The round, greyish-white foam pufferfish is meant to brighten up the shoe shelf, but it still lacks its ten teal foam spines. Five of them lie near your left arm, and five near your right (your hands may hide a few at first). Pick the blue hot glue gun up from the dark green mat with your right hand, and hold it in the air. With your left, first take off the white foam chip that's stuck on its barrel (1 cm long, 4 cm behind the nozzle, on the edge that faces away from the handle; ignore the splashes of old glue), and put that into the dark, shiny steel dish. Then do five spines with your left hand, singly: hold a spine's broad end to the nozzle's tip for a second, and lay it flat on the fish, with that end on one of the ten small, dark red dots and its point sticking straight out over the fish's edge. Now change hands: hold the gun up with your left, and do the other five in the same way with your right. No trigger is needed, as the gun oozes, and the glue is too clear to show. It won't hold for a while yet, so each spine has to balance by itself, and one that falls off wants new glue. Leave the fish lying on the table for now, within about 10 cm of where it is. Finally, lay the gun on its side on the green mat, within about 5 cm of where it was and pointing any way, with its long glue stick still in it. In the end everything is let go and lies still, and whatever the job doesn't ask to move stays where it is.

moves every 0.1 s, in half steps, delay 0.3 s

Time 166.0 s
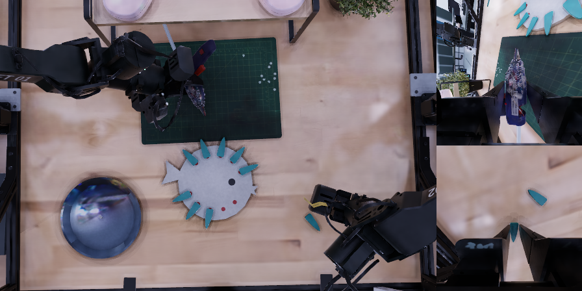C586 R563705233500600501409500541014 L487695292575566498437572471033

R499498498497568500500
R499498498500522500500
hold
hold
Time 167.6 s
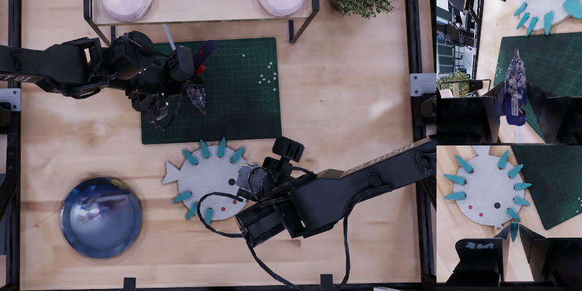C586 R518700249475595519537491593014 L487695292575566498437572471033

R474494537502518509500
R495498507
hold
hold
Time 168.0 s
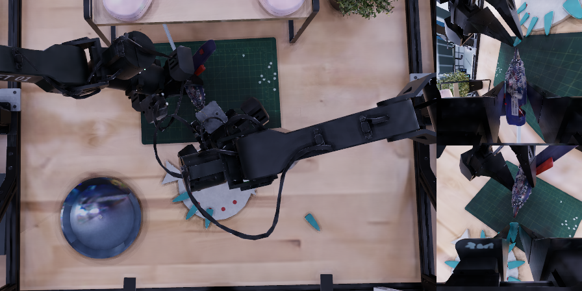C586 R494695276467585542580501560014 L487695292575566498437572471033

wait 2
R500500503
R496500508
R495498509
R495496509
R494496508
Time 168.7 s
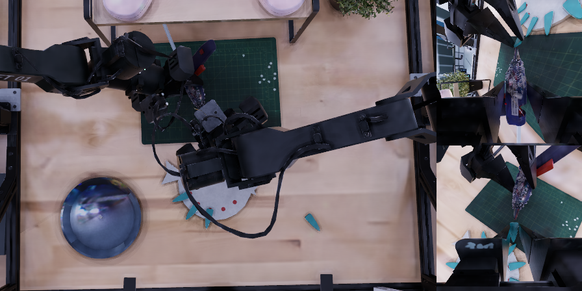C586 R493695276467585542580501560014 L487695292575566498437572471033

R497498505
hold
hold
hold
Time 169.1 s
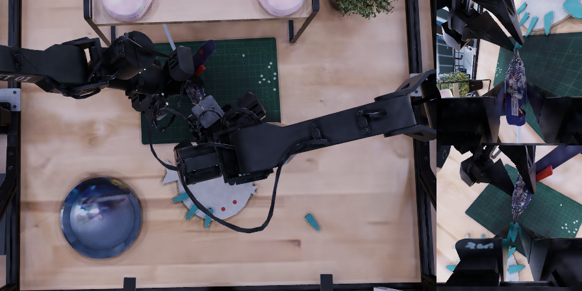C586 R492695277467585542580501560014 L487695292575566498437572471033

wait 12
R503504487497498497500
R506516451488492492500
R514528408475488482500
R528540375465484474500
R542538357460486468500
R555534354462486464500
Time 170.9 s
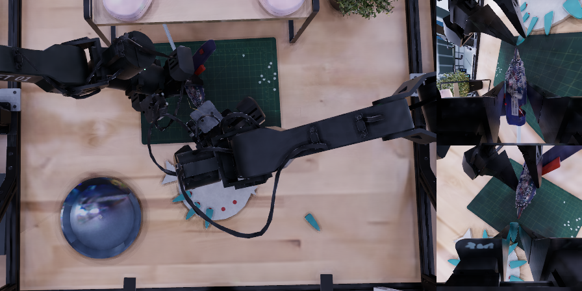C586 R493697272469588536578501563014 L487695292575566498437572471033

R561524368466488466500
R556516396473492471500
R534508435485496482500
R513504476494500492500
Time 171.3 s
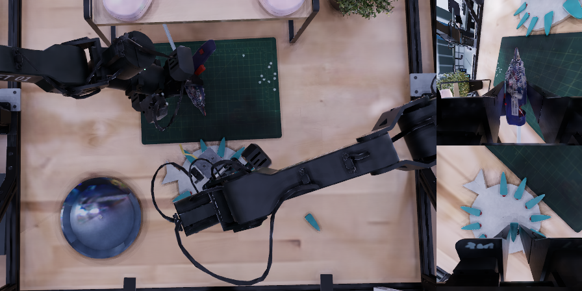C586 R502704244488599510572502569014 L487695292575566498437572471033

R502500496
hold
hold
hold
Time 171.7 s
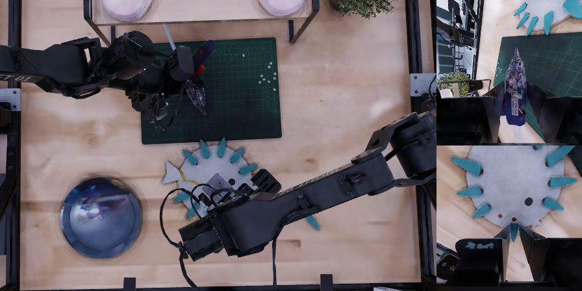C586 R508705233499600500571500571014 L487695292575566498437572471033

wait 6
R500508500
R503518500
R501518502
R500516500
R501512502
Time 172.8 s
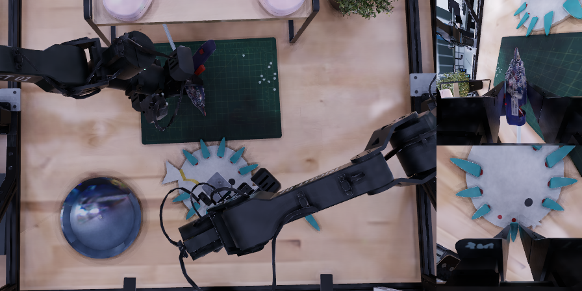C586 R508706233499600500571501571014 L487695292575566498437572471033

R501506502502502499514
R500504500502502499507
hold
hold
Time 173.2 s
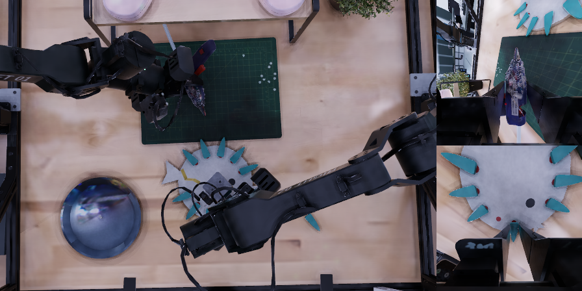C586 R508708233499600500571501571016 L487695292575566498437572471033

hold
hold
hold
R501490502
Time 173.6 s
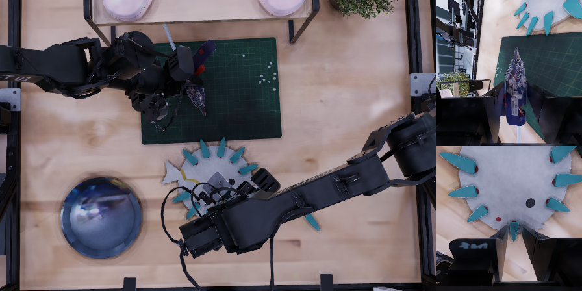C586 R508709233500600500571500570022 L487695292575566498437572471033

R501480502
R501474502500500500505
R500470500498500501505
R499470498
R499482498
R500494500
hold
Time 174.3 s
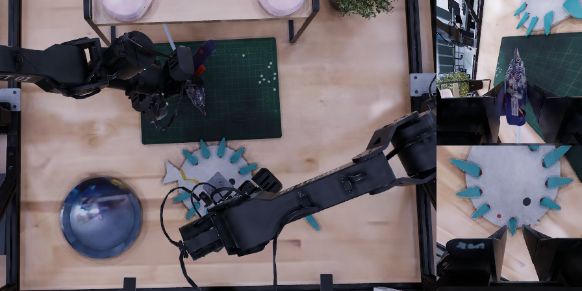C586 R508704233500600500571500570026 L487695292575566498437572471033

hold
hold
hold
hold
